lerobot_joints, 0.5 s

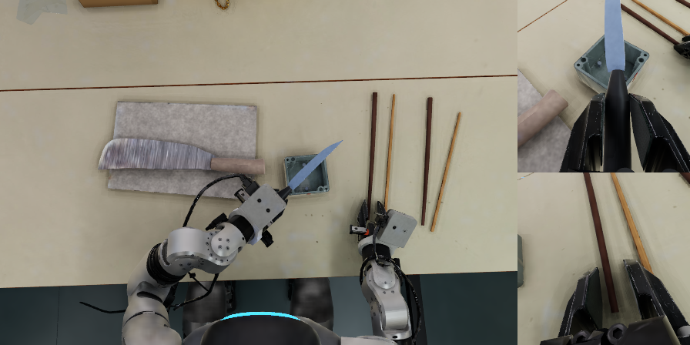R joints 23 -22 -3 -36 29 33 -13, 231 -221 9, 85 -11 -52, -12 -99 1, 23. L joints -33 19 -23 -41 -77 83 44, 239 -34 87, 54 -61 -59, -75 -66 -1, 20. Camera 148 4 850, 18 0 -98, -1 -100 0
{"right_j1.pos": 22.8, "right_j2.pos": -22.0, "right_j3.pos": -2.8, "right_j4.pos": -35.9, "right_j5.pos": 29.4, "right_j6.pos": 32.8, "right_j7.pos": -13.3, "right_grip.pos": 29, "left_j1.pos": -33.4, "left_j2.pos": 18.7, "left_j3.pos": -23.4, "left_j4.pos": -40.7, "left_j5.pos": -76.5, "left_j6.pos": 83.4, "left_j7.pos": 43.9, "left_grip.pos": 25}

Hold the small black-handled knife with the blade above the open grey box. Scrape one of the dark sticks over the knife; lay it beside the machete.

{"right_j1.pos": 23.1, "right_j2.pos": -22.6, "right_j3.pos": -3.7, "right_j4.pos": -38.6, "right_j5.pos": 31.1, "right_j6.pos": 35.9, "right_j7.pos": -13.6, "right_grip.pos": 0, "left_j1.pos": -33.4, "left_j2.pos": 18.7, "left_j3.pos": -23.4, "left_j4.pos": -40.7, "left_j5.pos": -76.5, "left_j6.pos": 83.4, "left_j7.pos": 43.9, "left_grip.pos": 0}
